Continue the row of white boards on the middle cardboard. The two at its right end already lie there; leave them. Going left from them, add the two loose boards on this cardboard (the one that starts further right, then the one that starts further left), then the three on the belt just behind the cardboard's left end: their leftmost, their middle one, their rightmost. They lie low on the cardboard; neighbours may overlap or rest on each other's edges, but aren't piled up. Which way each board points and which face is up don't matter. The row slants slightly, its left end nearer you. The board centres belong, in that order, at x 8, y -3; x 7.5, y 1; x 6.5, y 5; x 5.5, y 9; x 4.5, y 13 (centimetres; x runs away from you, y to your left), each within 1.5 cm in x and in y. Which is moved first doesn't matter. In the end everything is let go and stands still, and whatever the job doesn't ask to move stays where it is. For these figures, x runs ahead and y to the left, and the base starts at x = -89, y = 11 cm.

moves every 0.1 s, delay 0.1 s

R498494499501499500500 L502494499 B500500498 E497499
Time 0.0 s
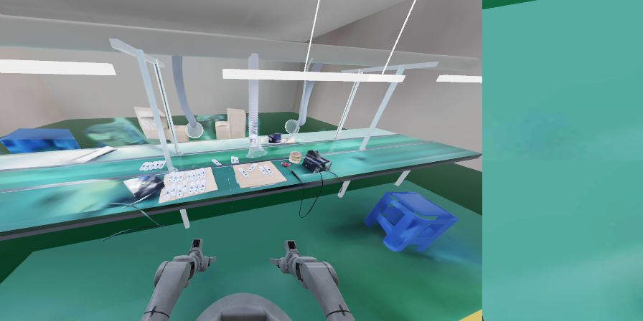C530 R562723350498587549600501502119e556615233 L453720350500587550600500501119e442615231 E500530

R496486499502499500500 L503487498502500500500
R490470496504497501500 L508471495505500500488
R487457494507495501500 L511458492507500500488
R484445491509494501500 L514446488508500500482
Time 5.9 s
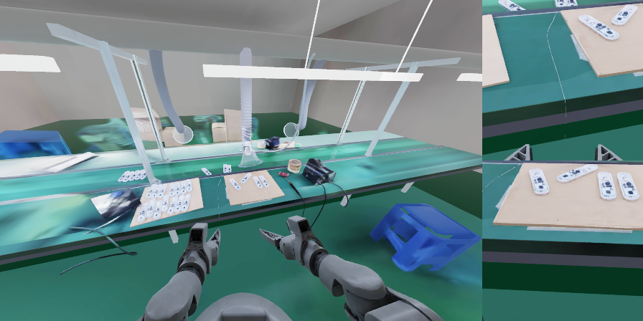C530 R538634344475556579595500531119e567597197 L472633338499557582600500501046e445592191 E500530

B522490500
B522490500
B521490500
B521491500
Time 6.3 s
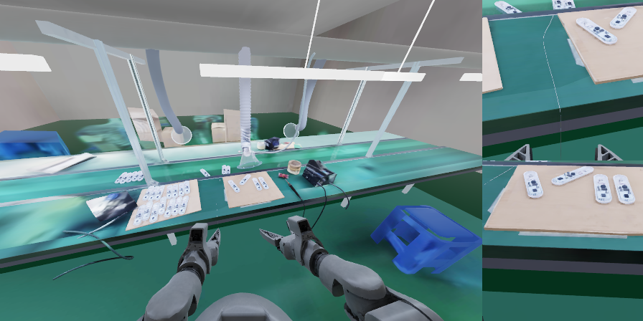C529 R535636347475556579595500530119e563599200 L469636342499557582600500501046e442595194 E500530

B521491500
B521491500
B521491500
B522490500
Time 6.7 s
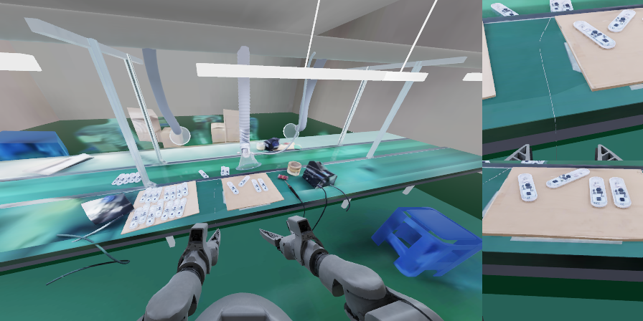C530 R539637344475556579595500531119e568600197 L473637338499557582600500501046e447596191 E500530

B522490500
B522490500
B522490500
B521490500
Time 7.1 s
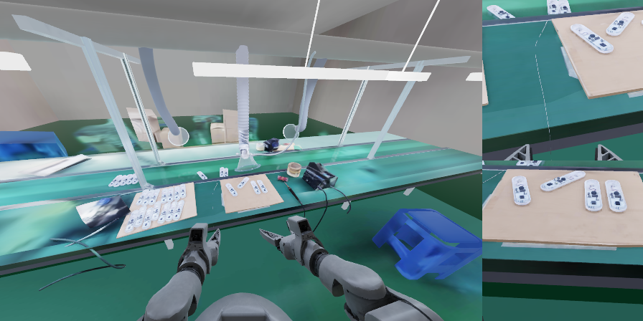C529 R538634344474556578595500531119e568597197 L472634338498557582600500502046e446593190 E500530

B521491500
B521491500
B521491500
B521490500
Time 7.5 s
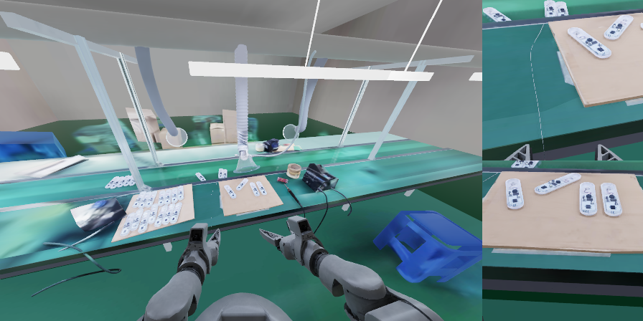C529 R538637340475556579595500530119e566600193 L472637335500557582600500501046e445595188 E500530

B522490500
B522490500
B522490500
B522491500
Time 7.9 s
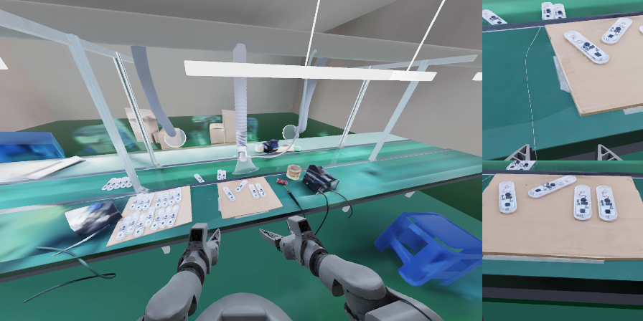C530 R536635344475556579595500531119e566598197 L470635339499557582600500501046e444594191 E500530

B521491500
B521491500
B521491500
B521490500
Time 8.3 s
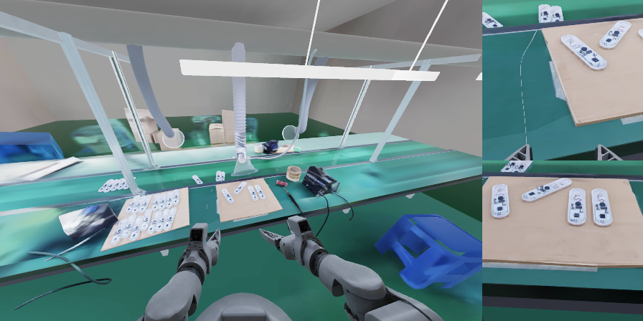C530 R536635343475556579595500530119e564598196 L470635338499557582600500501046e443594191 E500530

B522490500
B522490500
B522490500
B522490500
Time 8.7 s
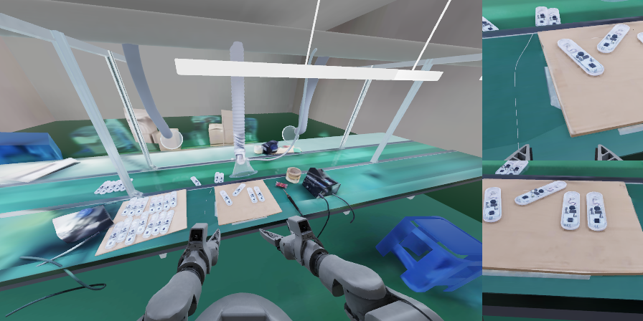C530 R535637343475556579595500530119e564600195 L469637337499557582600500501046e442596190 E500530

B521491500
B521491500
B521491500
B521491500
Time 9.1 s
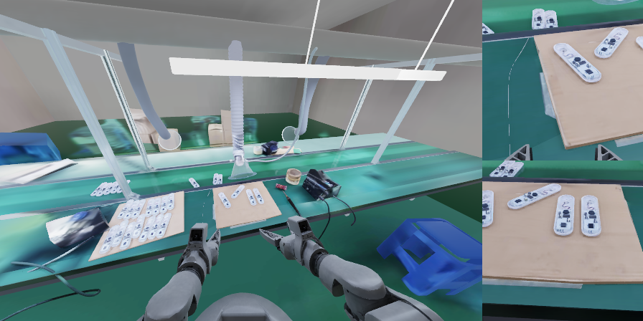C529 R538634344475556579595500531119e567597197 L472634338499557582600500501046e445593191 E500530

B521490500
B522490500
B522490500
B522490500
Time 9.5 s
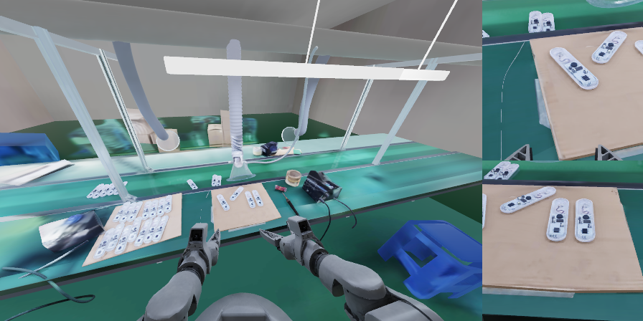C529 R538634343475556579595500530119e566597196 L472634338499557582600500501046e445593190 E500530

B522490500
B521490499
B521491500
B521491500
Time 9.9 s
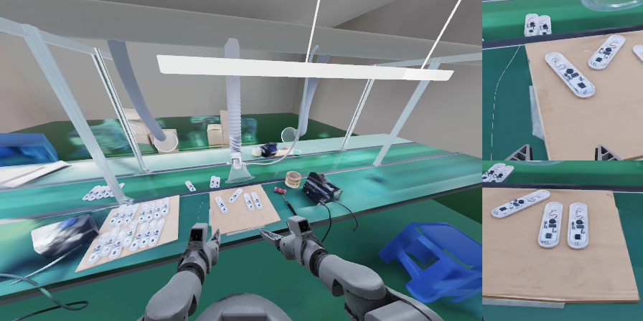C529 R533634342475556579595500530119e562597195 L467634336499557582600500501046e440593189 E500530

B521491500
B521491500
B521490500
B522490500
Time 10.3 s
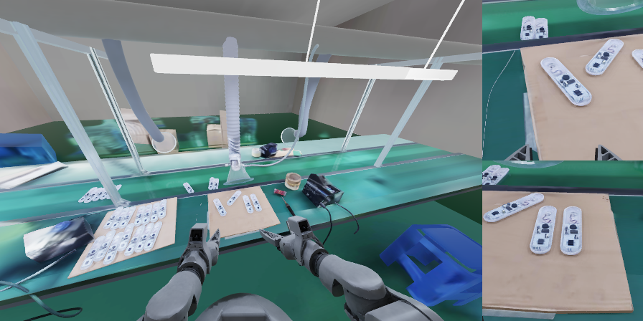C530 R537634340475556579595500531119e566597193 L471634334499557582600500502046e445593187 E500530

B522490500
B522490500
B522491500
B521491500
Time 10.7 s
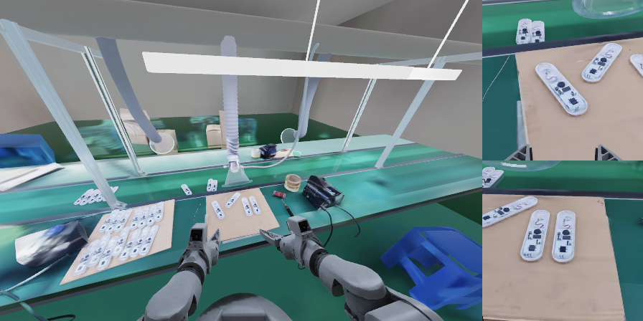C530 R538635343474556579595500531119e568598196 L472635337499557582600500502046e446594189 E500530

B521491500
B521490500
B521490500
B522490500
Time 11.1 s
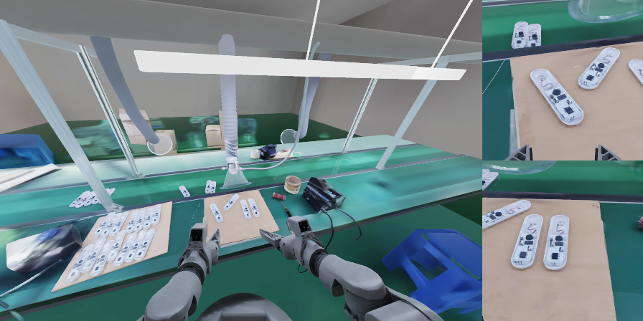C530 R536636343475556579595500530119e564599196 L470635338499557582600500501046e443594190 E500530

B522490500
B522491500
B522491500
B521491500
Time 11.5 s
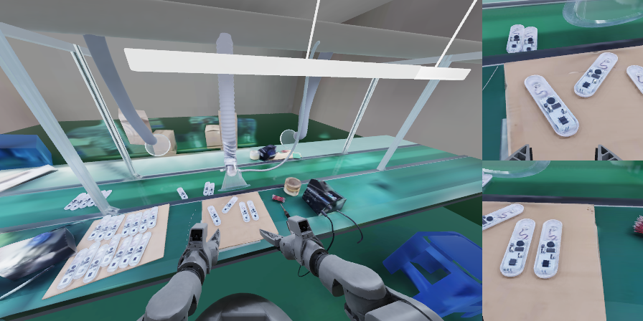C530 R537636344476556579596500530119e565599197 L471636340500557582600500500046e443595192 E500530

B521491500
B521490500
B521490500
B521490500
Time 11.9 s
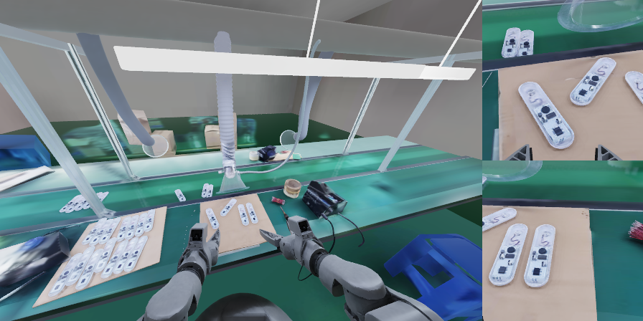C529 R535636343475556579595500530119e564599196 L469636338499557582600500501046e442595190 E500530

B522490500
B522490500
B517492500
B512494500
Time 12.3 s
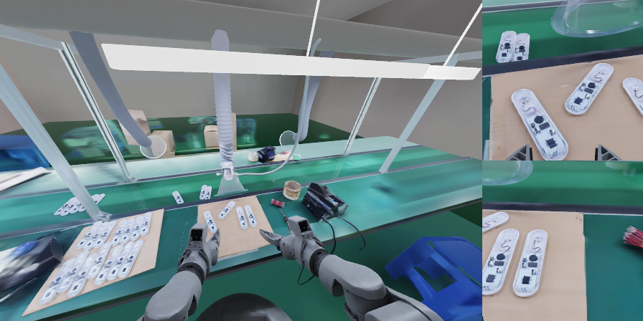C529 R537636348475556579595500530119e565599200 L470635342499557582600500501046e443594194 E500530

B508496500
B505498499
hold
hold
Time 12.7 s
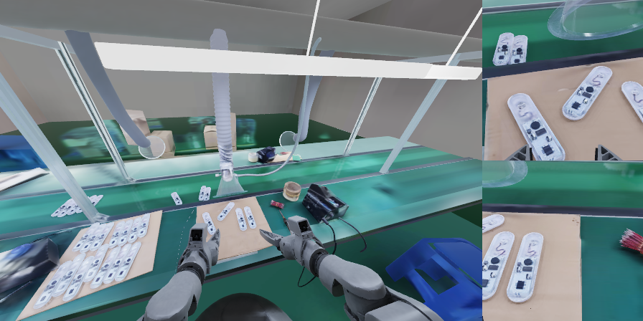C529 R536635339475556579595500531119e565598192 L470635333499557582600500501046e443594186 E500530

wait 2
L501503505500503500500
L501505510500505500500
L503511522499512500500
L503515531499517500500
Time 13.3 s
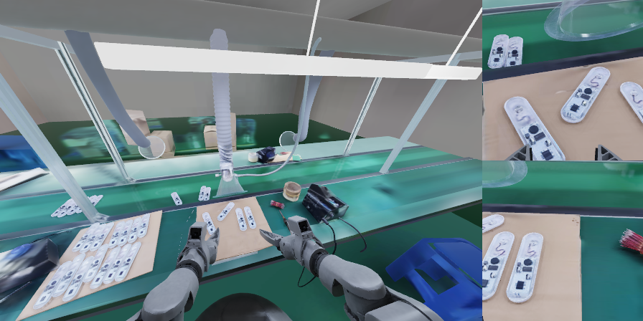C529 R536635339475556579595500531119e565598192 L470638337506557582600500493046e438597192 E500530

L503516541500521501500
L503518546500524501500
L501517545500522501500
L500514543500520501500
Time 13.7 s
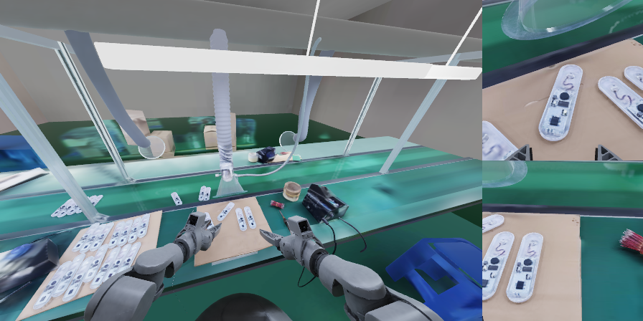C529 R536635339475556579595500531119e565598192 L471646353530558575593499463046e423601209 E500530

L500508531500514500500
L497503522501508501500
L500501510501504500500
L500500504
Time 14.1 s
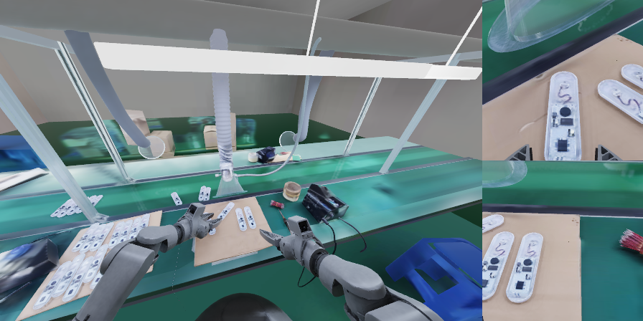C529 R536635339475556579595500531119e565598192 L471648361540558571587500451046e414601221 E500530

hold
hold
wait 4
L505501507
L509503514
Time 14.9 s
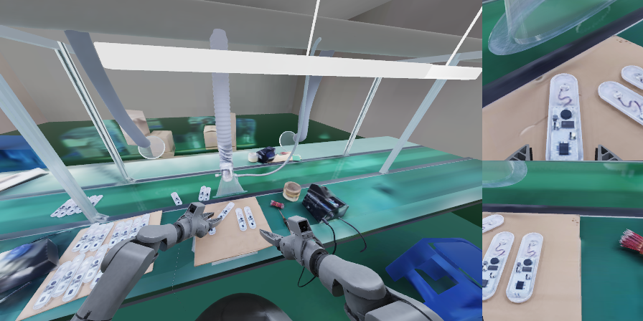C529 R536635339475556579595500531119e565598192 L472648362541558570587500450046e414601224 E500530

L512508521
L512513525
L507514518
L502512510
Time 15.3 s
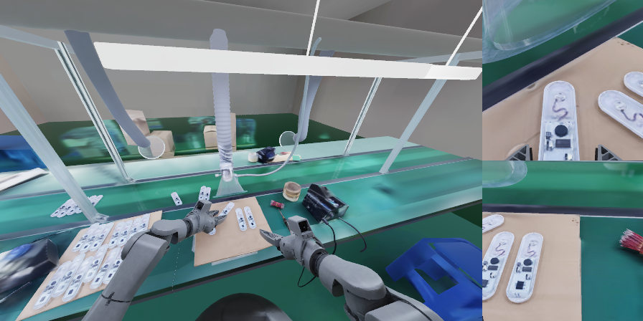C529 R536635339475556579595500531119e565598192 L477653370541558570587499450046e416603230 E500530

L499511502
L499508500
L499505499
L499504499
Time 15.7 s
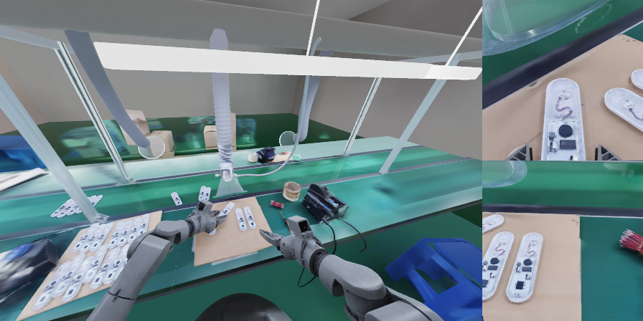C529 R536635339475556579595500531119e565598192 L476655370541558571587499450046e416604231 E500530

L499503499
L499503499
L499503499
L499503499
L500502499
L500502499
L499502499499500501495
L499502498499500501495
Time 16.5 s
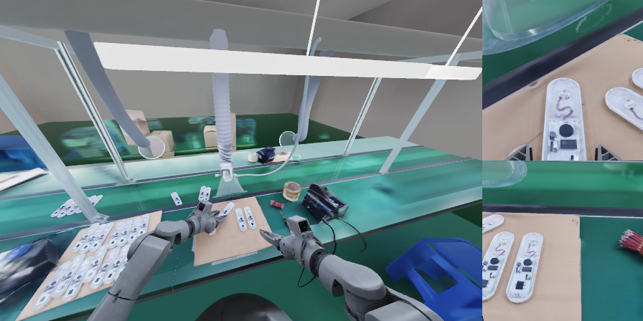C529 R536635339475556579595500531119e565598192 L477655371541558571587500450044e416604231 E500530

L499502499499500500492
L498502499499500500492
L498502499499500500492
L499502499500500500492
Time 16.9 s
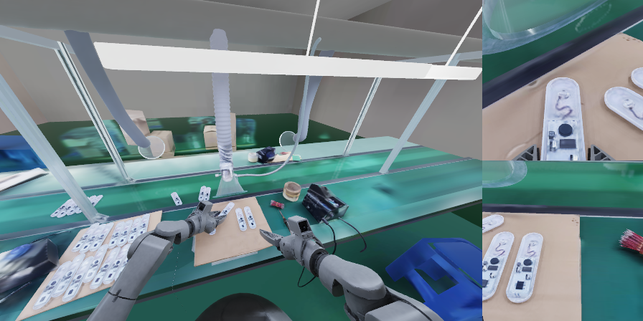C529 R536635339475556579595500531119e565598192 L476655370541558570587500450034e416604231 E500530

L499502499500500500492
L500502499500500500492
L500502499499500500495
L499502499499500500495
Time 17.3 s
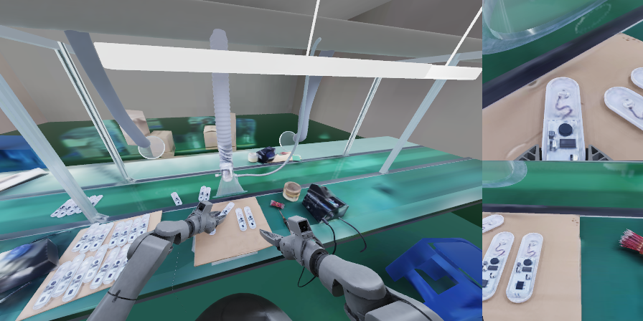C529 R536635339475556579595500531119e565598192 L476655370541558571586500450032e416604231 E500530

L499495499499500500506
L499488499
L500482500
L502479501
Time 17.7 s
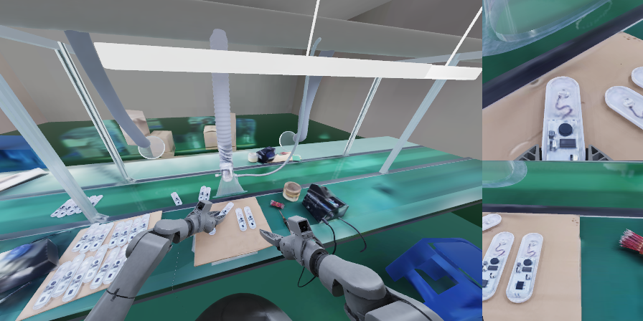C529 R536635339475556579595500531119e565598192 L476653370540559570587499450032e416603232 E500530

L502486501
L502493502
L502496501
L502497501
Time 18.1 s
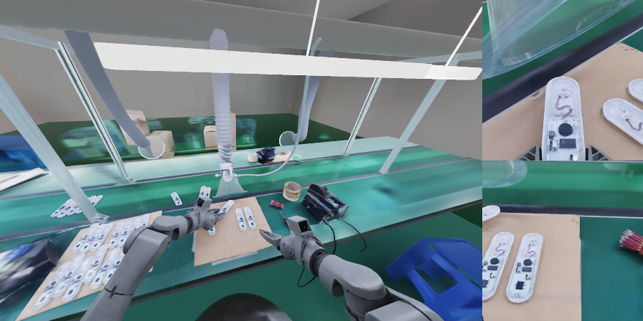C529 R536635339475556579595500531119e565598192 L476650370541559570587499450032e415603232 E500530

L502497501
L502497501
L501498500
hold
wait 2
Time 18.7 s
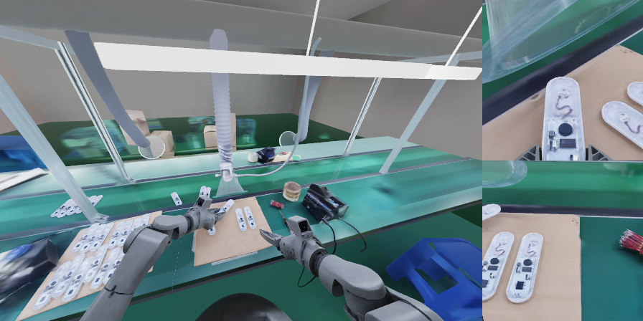C529 R536635339475556579595500531119e565598192 L476649370541559570587499450032e417604232 E500530

L502499498501496500500
L505500495501493500500
L512502487499486500500
L516502481499479500500
L521501477499475499500
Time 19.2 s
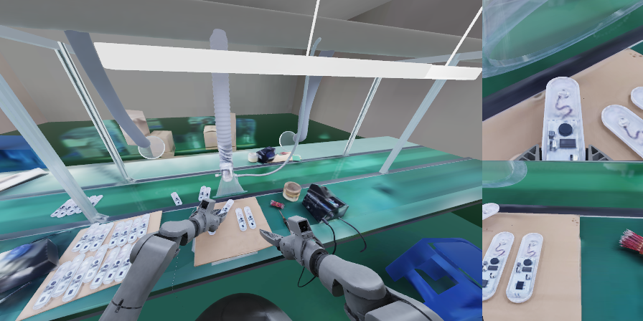C529 R536635339475556579595500531119e565598192 L480648367526558577594501467032e429607225 E500530

L521502475499473498500
L520503475499473498500
Re499500500 L512503484499484499500e541496482
L511504485499484499500
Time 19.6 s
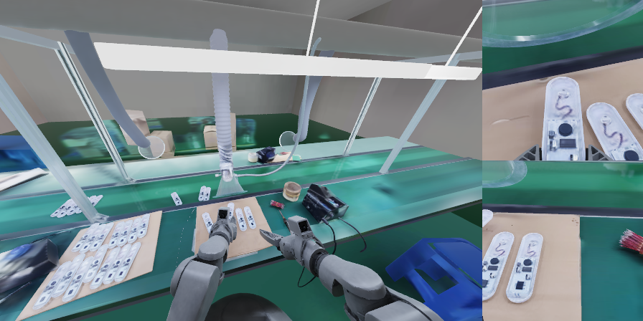C529 R536635339475556579595500531119e565598192 L487649359502558581600500498032e453609215 E500530

Re499500500 L506501491500489500500e519496495
Re500500500 L506502494499496499500e502500500
Re500500500 Le489503505
L505502495500493500500
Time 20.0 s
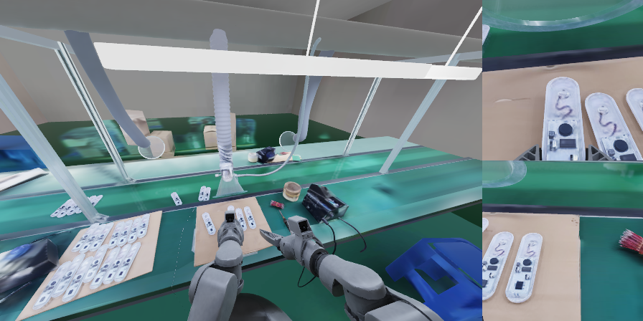C529 R536635339475556579595500531119e565598192 L489650356494559581600500508032e459608214 E500530

Re500500500 L505502495501493500500e508499501
Re500500500 L504502497500497500500e497501504
Re500500500 Le489504507
L505502495500493501500
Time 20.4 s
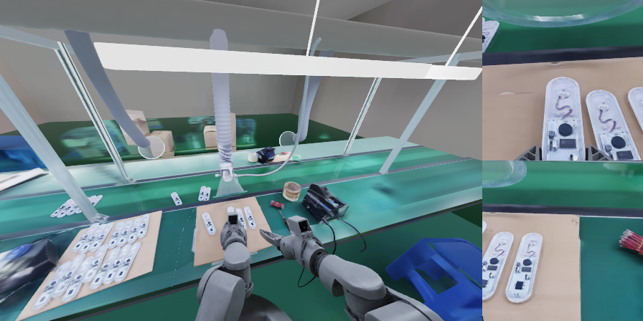C529 R536635339475556579595500531119e565598192 L490650355489559580599499514032e460608214 E500530

L506508493500491501500
L507515494500494499500
L503513497
L502510499e495502504
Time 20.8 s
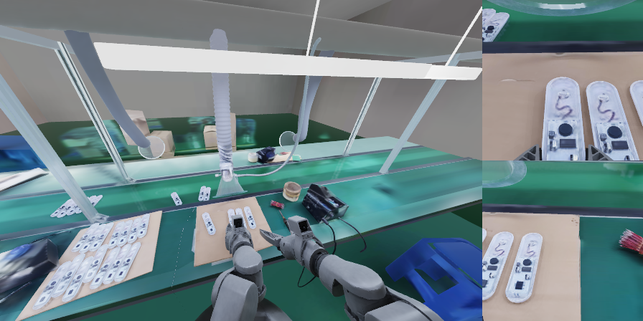C529 R536635339475556579595500531119e565598192 L493654353483558579598499522032e462608215 E500530

L500505500500499501514e495502505
L499501501500500501508
hold
hold
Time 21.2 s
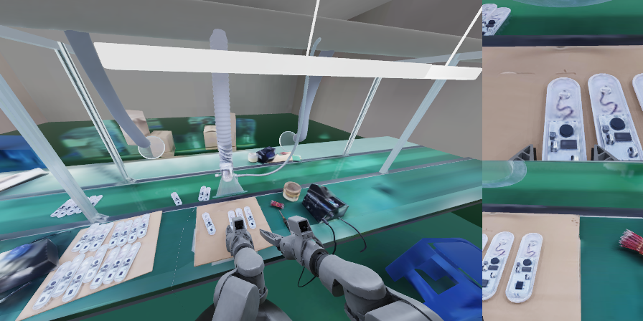C529 R536635339475556579595500531119e565598192 L492655353482558579597500522040e461608216 E500530

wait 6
L501492500
L500484500
Re499500500 L500486501e499501503
L478488495502494501500
